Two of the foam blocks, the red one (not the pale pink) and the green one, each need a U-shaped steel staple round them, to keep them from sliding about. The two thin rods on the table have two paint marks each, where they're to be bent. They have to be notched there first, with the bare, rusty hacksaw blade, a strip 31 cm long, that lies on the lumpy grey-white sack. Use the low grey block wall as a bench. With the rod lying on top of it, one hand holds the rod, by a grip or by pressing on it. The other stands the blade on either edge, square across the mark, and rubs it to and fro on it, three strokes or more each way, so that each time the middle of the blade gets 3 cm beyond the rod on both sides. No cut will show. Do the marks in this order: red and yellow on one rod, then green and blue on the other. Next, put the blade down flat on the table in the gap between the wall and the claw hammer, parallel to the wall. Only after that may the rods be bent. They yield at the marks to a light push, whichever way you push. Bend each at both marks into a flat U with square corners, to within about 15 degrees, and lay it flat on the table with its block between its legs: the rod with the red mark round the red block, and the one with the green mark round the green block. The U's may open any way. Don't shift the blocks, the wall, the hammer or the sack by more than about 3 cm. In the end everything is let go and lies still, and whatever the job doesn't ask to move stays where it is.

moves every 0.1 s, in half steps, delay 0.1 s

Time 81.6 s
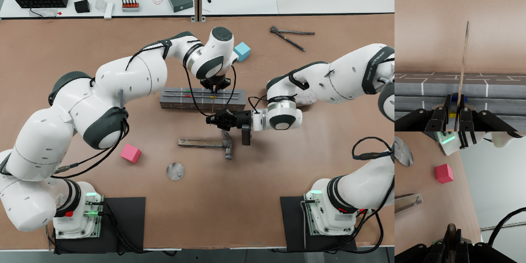C570 R507726346402520506482404524013e615605315 L517738388500600500600500495012e429634314

R518538492 L496530498
R516540494 L496536498
R514536496 L494538496
R510530498 L494540496
R510526526 L494540496
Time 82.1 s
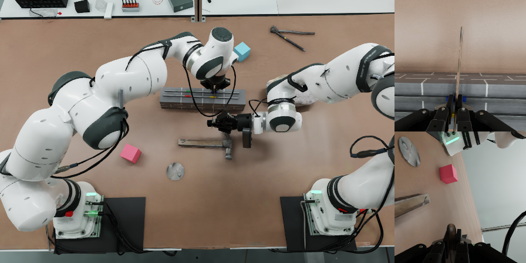C570 R508731345402519506482404524013e614607319 L517738388500600500600500495009e429634314

R509526552 L494540496
R511532600 L494540496
R512540636 L494540496
R510538636 L494540496
R509536622 L494540496
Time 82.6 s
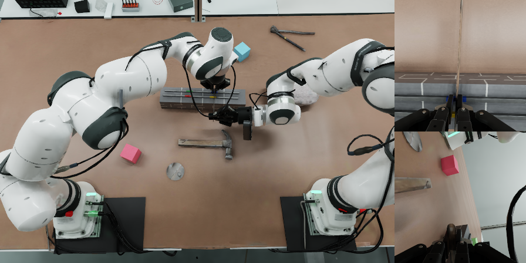C570 R510734357402519505483404522013e615612325 L517738388500600500600500495009e429633314

R501518558494502498490 L494540496
R498502502494502496490 L494540496
R495488434494502494490 L494540496
R495478386494500494490 L494540496
R498474350494502494490 L494540496
